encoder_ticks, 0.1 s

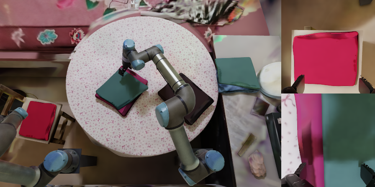R joints 118 -35 45 -97 -81 -21, 639 79 73, -13 11 -99, -75 64 17, 88. L joints 135 -74 128 -150 -98 -34, 267 861 3, 16 -4 -99, -97 19 -16, 88. Camera -2 0 1355, 34 -2 -94, 0 -100 2
3389,1649,2559,944,1121,1813,88,3583,1211,3501,340,928,1662,88

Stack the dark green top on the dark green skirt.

3389,1649,2559,944,1121,1813,47,3583,1211,3501,340,928,1662,88
